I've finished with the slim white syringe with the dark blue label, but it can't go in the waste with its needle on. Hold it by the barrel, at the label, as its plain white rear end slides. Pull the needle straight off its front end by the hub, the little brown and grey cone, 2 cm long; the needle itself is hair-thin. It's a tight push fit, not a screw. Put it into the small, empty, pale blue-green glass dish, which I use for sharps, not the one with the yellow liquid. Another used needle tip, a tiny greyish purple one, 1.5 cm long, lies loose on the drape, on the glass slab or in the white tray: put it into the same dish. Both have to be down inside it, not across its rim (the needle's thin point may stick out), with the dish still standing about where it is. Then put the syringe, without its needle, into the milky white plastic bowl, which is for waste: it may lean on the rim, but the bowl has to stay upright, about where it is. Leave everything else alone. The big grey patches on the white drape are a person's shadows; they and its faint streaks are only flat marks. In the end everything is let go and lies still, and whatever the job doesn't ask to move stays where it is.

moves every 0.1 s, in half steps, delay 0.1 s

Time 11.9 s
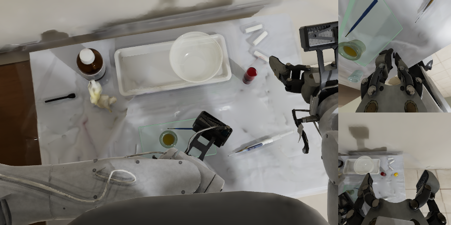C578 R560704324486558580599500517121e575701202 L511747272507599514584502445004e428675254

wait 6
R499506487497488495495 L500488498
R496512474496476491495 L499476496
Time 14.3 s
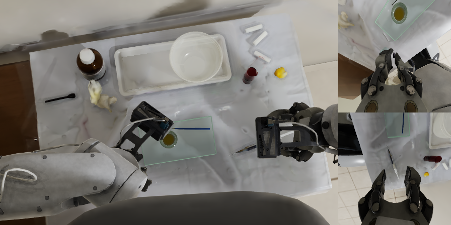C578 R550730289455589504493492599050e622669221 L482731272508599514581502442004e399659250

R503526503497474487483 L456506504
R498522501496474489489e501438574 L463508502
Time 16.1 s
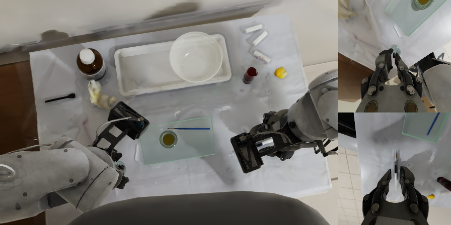C578 R546746287466593488464500593022e619653246 L473737274509599514581502442004e392657245

R496508499500500500492 L500506500
R498506500500500500481 L500504500500502500514
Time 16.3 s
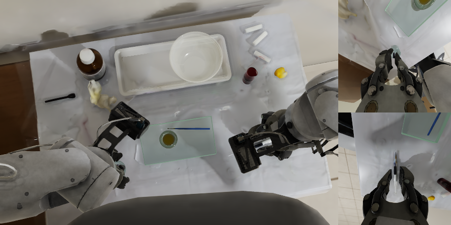C578 R545747287467593488464499593017e619653246 L473738274509599514581502442004e393658245

R499504498500500500485e498490508 L500502500500502500509
R499502498500500500491e498488508 L500502500500500500506
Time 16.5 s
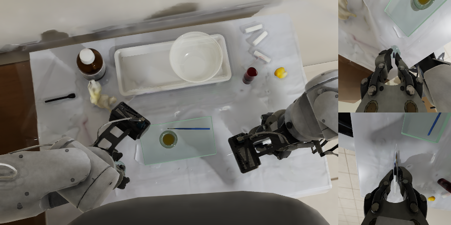C578 R545747287466593488464499593011e619653247 L473738274509599514581501441009e393658245

R500502498500500500491
R500502498500500500491
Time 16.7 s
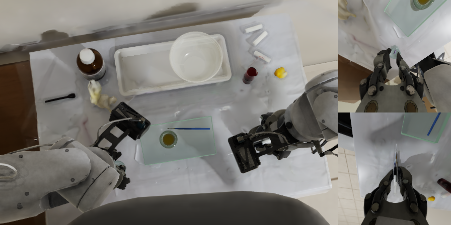C578 R545747288466593488464499593011e618652248 L473738274509599514581501441012e393658244

hold
R504486499501502504491 L498486500499498494500
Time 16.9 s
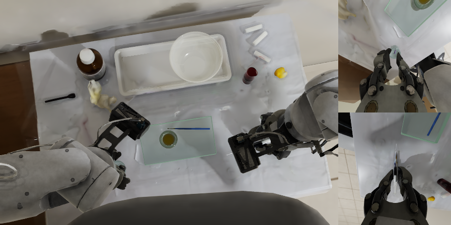C578 R545747288466593488464499593011e619652247 L473738274509599514581501441012e392658244

R508472502502504511491 L499472498499494485500
R514442509505508522491 L502446499496488472500
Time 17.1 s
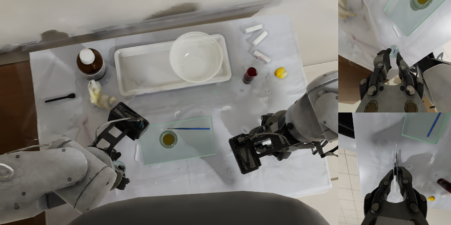C578 R545746287464593488465498594011e620651246 L473737274512598514581499442012e391657243

R519420515508510529491 L507428497494484464500
R482414514510512535491 L529414517494478455500
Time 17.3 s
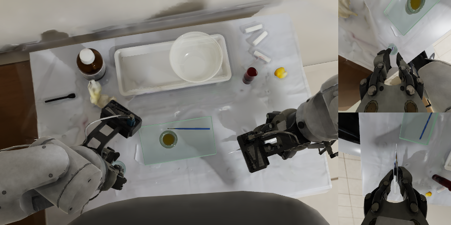C578 R545739288455589490467494594011e623649242 L474731273522597513583488446012e387655238

R440416513511514540491e521474472 L551408528494474447500
R400430505510514545491e506492491 L563406537493474443506e487514458
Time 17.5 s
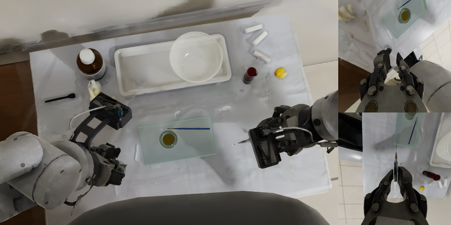C578 R545733289447585495471488595011e626647238 L476725274533594512584477451012e383653234

R390446503510512544491 L563412537492474445506e498526465
R400462497508510537491 L575434540492474447508
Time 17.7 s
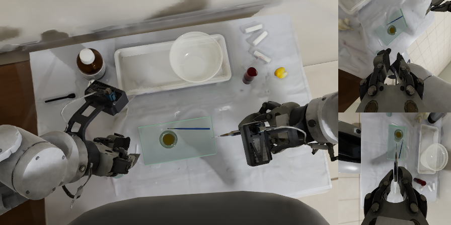C578 R532724291431573503481478596011e626646238 L484713278554583514580454462015e382655230

R411466494507508532491 L585454539492476447505
R439478496505504524491 L574492526492480457505
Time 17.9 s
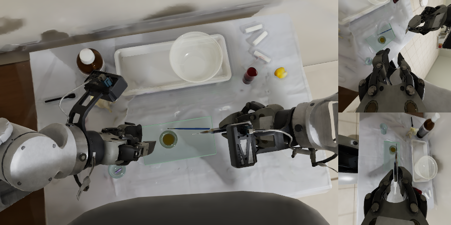C578 R522720291423563508488473596011e625648238 L492706283568571518573438470020e383659228

R458486494503502515491 L558520518492484465500
R480492499501502506491 L539526507493490476500
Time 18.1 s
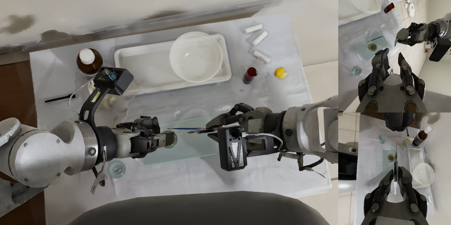C578 R517719290419557510491471595011e625649239 L500706285576561521565428476022e386664227

R492494498 L525520506495492485500
L514508503497496493500
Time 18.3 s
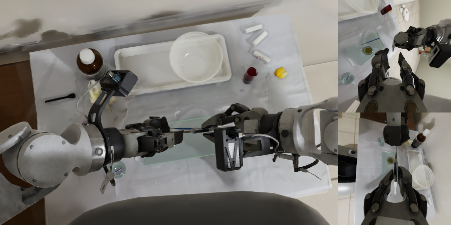C578 R515718290418556510492471595011e624650239 L503709286580556523560423479023e388668225

L506502499
hold
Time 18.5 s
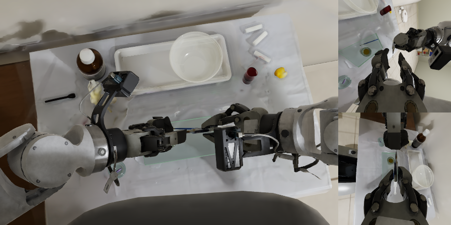C578 R515718290418556510492471595011e624650239 L504710287580554524559421481023e389669225

hold
hold
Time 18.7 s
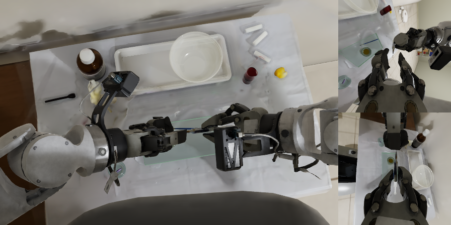C578 R515718290418556510492471595011e624650239 L504710287580555524559421481023e389669225

hold
hold
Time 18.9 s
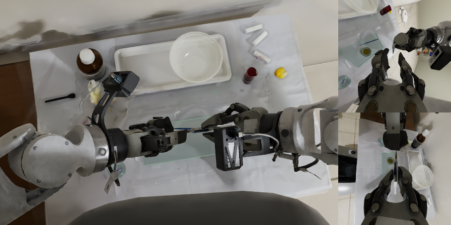C578 R515718290418556510492471595011e624650239 L504709286581554523559421481023e389669225

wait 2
L504502501500502500500
L507506504498504500500
L511512507
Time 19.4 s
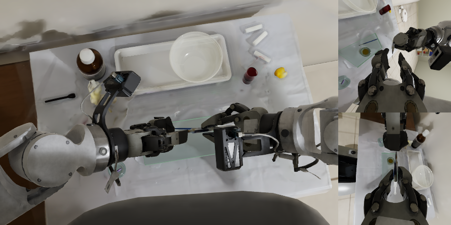C578 R515718290418556510492471595011e624650239 L505710286581554522558421481023e390669226

L510512509498504500500
L511510505
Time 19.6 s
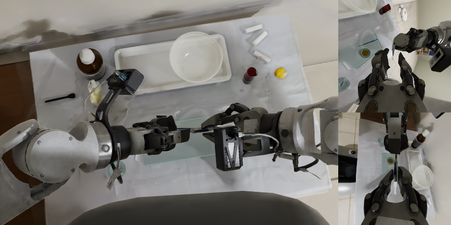C578 R515718290418556510492471595011e624650239 L506711287581554521558421481023e391670227

L507508506
L506506501
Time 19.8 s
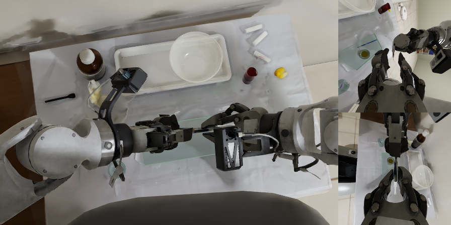C578 R515718290418556510492471595011e624650239 L507711288582554520558421480023e392671228

L501504502
L500502502500500500478
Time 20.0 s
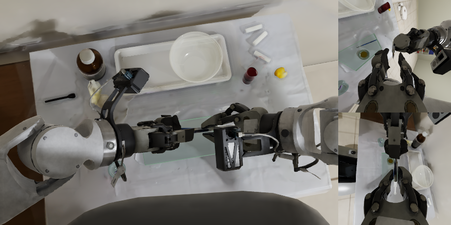C578 R515718290418556510492471595011e624650239 L507712288582554520558421480023e392671228

L500502502500500500478
L500500502500500500488
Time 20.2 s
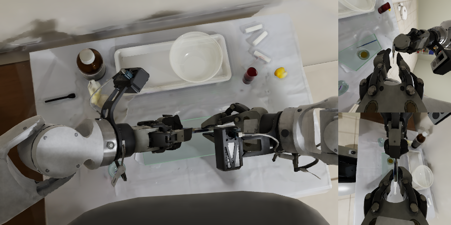C578 R515718290418556510492471595011e624650239 L507712288582554520558421481008e392671228

hold
hold
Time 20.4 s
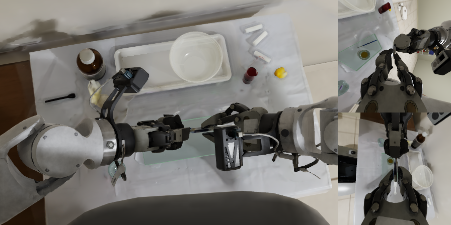C578 R515718290418556510492471595011e624650239 L507712288581555520558421481003e392671228

hold
L498498500
L494496499
L488492497
L484490496
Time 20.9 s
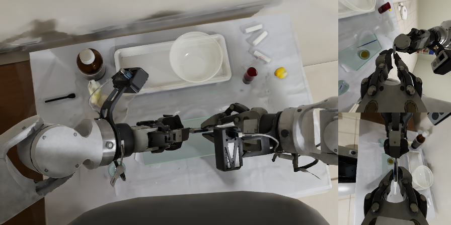C578 R515717290417555510492471595011e624650239 L507712287582554519558421481003e392671228

R503504503 L480488497
R507508506 L474486498
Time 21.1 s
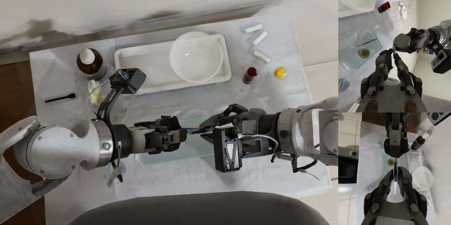C578 R514716289417554509492471595011e624650240 L506711287582554519557420480003e391670227

R509510523506496485491 L466480496506498510499
R502506535510490474491 L463478493508500516499
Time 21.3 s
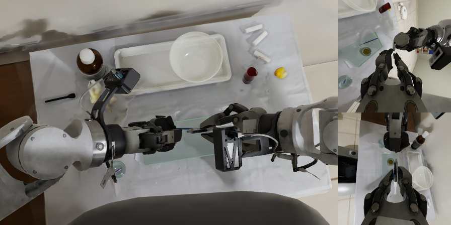C578 R515718290418557510491471595011e624650240 L503709287581555520558421480003e389668226

R491494557517484461491 L445490481514502528499
R487492571522480452491 L424508474518502537499
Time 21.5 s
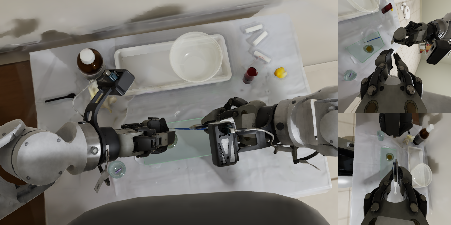C578 R516719293423563509486470594011e623650242 L501707286579558521562424478003e387666226

R483488580524476450491 L425528462517502541499
R482490578522476450491 L430544459517502541499
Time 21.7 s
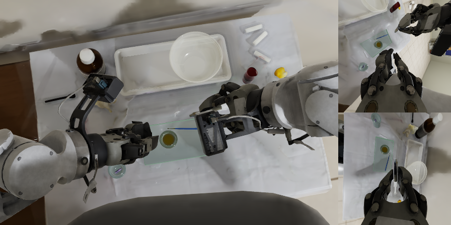C578 R516720301439579509471467590011e617648251 L491709283568568526573438472003e382660223

R482496578523476448491 L434550456517504541499e480478471
R481502574521476447491 L434554456515502541499e486484472
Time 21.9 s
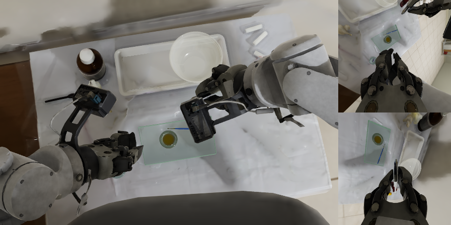C578 R516720309455588511457468584011e609646260 L484713279558576530581451468003e379656221

R481508574521476447491 L446562459514502538499
R481510572521476447491e381452569 L451566464514502536499
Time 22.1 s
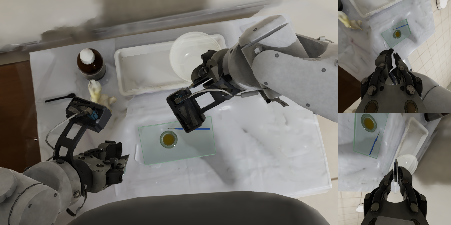C578 R516721317472595514445472578011e600643267 L478718276546581535587466465003e378655218

R481510561519480455491e389450554 L467562474511502531499
R488506553518482459491 L482556481507502524499
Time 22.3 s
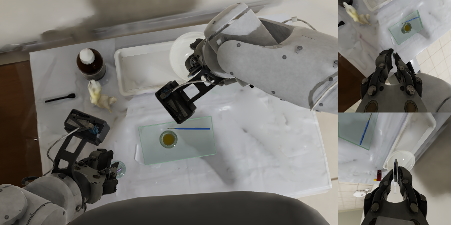C578 R515723322484597518437476574011e592641273 L474723274538584539590477463003e378655218

R491504537511488472491 L492540492505502515499
R489502522506492483491 L493528496504500511499
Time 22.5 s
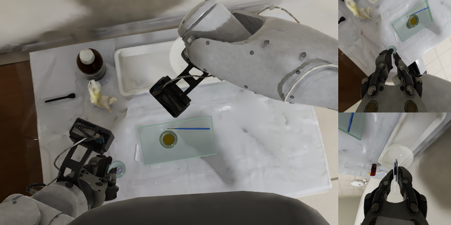C578 R514723328499597524429483568011e581636277 L472729272530586542591487461003e380658219

R493500511504496493491e470476507 L496514499503500507499
R495500503e485480505 L498506500e504510493
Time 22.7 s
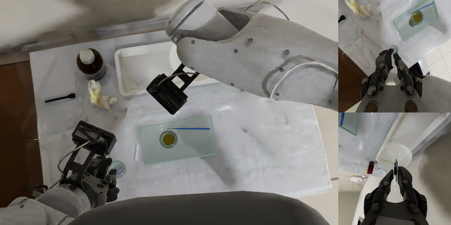C578 R514724330503597525427485566011e577635278 L472732272527586543592490461003e381659220

L496502501e500506490
R496498501 L496502499
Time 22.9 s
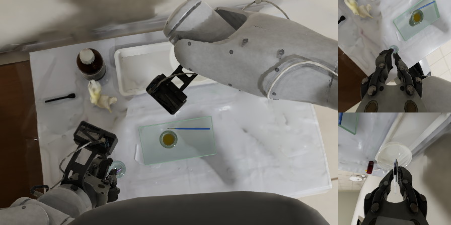C578 R514724330504597526426485566011e576633278 L472732272527586543591491461003e381660219

R494498499
R496498499
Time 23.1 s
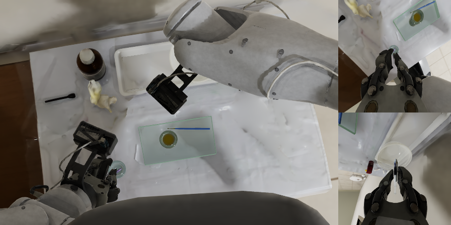C578 R514724330504596526426485566011e576633278 L472732272527586543592491461003e381660219

hold
hold
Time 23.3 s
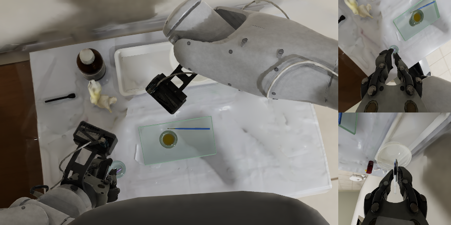C578 R514724330504596526426485566011e575633278 L472732272527586543592491461003e381660219

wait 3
L503510505
L506518508
Re485472503 L510522509
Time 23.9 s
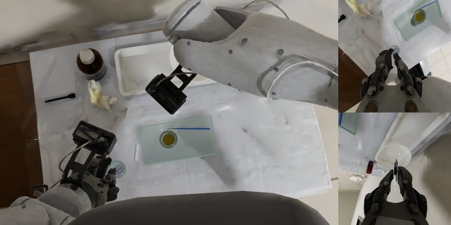C578 R513724330504596526426485566011e575633278 L471733272526586543592492461003e381661219

Re481464504 L512524509
R503496503 L510520509
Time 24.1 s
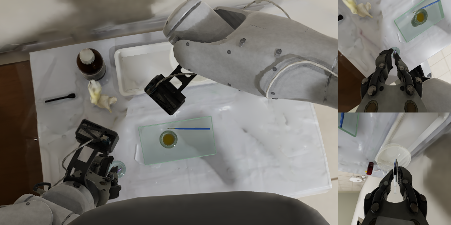C578 R513724330503597526426485566011e574631278 L472735274526586543592492461003e382662220

L507514504e510518492
R499508498 L506506501e507516487
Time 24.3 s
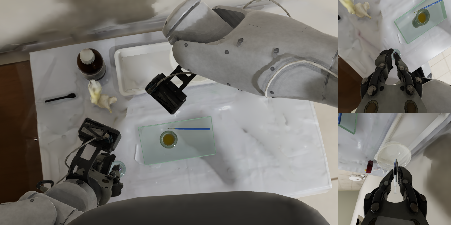C578 R513723330504596526426485565011e574629278 L473737274526586543592492461003e383664220

R500514500e473468502 L504504499
R500526500e467470502 L504500501500500498514
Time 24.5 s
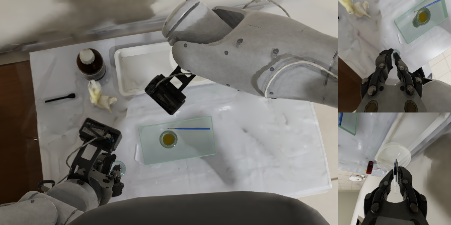C578 R513724330503596526426485565011e574629278 L473738274526586543592492461003e384665219

R507528506 L504500501500500498509
R505536503 L502492499498500500507
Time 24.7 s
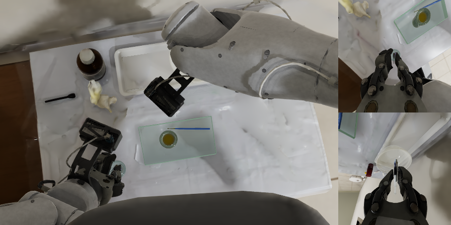C578 R512726330503597526426485565011e571627279 L473738275526586543592491461005e384665218

R504542501 L501486496495500503500
R502542500e471502501 L497468497493500504500
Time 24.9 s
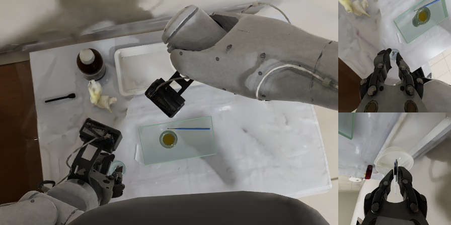C578 R513731330503596526426485565011e569628279 L473738274526587542592491462012e384665219

R502540500e467500502 L497456497490500506500e500496508
R505530505 L491438504488500507523e500492518
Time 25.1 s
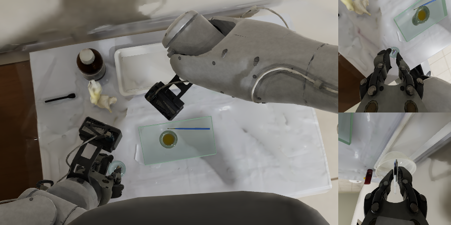C578 R512735329503597525426485566011e567630279 L472735273523589538592492462012e384664220

R505524505 L489426512486500509523
R503516503 L488426518488500509533
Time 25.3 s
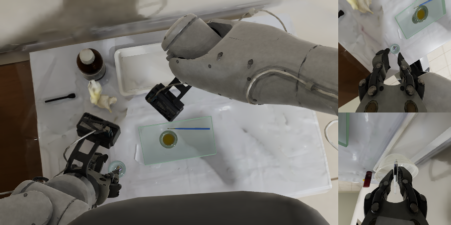C578 R513738330503597526426485565011e565631279 L470729272520593532592493463025e384664222

R503510505 L489434520490500508521
R503504505500500500514e480482499 L494454515493502504521
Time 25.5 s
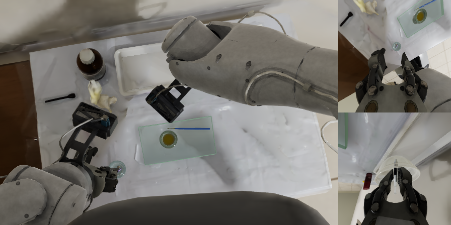C578 R513739329504597526426485565011e565631279 L469724273517594529593494463040e384662226

R503500505500500500510e479478501 L497466514497500503511
R504482509502498499508 L501484506500500502506
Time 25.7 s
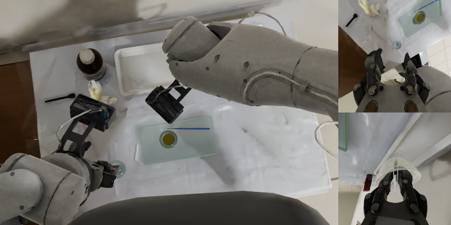C578 R513740329503597525426486566015e564631279 L468718275515596525593495463057e384660229

R504470509 L503492505
R504446507
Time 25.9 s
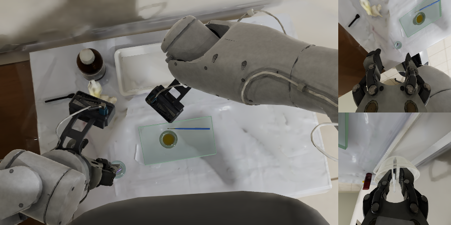C578 R512739329503597525425486565019e563629279 L468717275514596525593496463060e385659230

R506426508
R504410511504502501528
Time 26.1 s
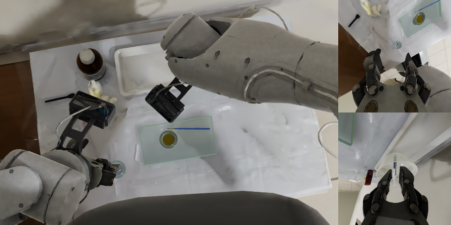C578 R513733329504597525425486565019e564625279 L468717275514596525593496463060e385659230

R504406509504502501528e505422487
R504424509502502500532e497430487
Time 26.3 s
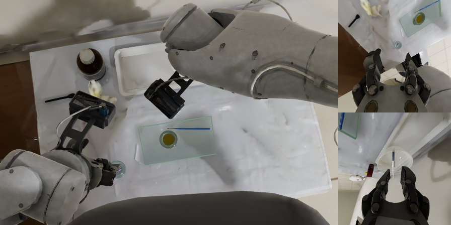C578 R513727329504597525425486565028e566621279 L468717275514596525593496463060e385659231

R507444512502500499518 Le496488507
R506474508502500499510 Le496488507
